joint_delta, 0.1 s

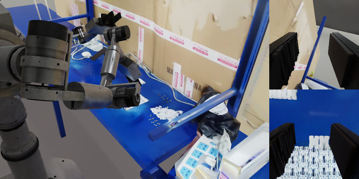R joints 154 -103 -99 -65 0 99 38, 486 -57 54, 44 1 -90, 3 -100 0, 43. L joints 49 98 -114 -60 -125 65 80, 534 176 311, 31 -72 61, -94 -12 33, 37. Camera -76 -838 647, 49 68 -55, 81 -58 0

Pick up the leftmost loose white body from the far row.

R499502500500500498498495 L501500501500501496499501
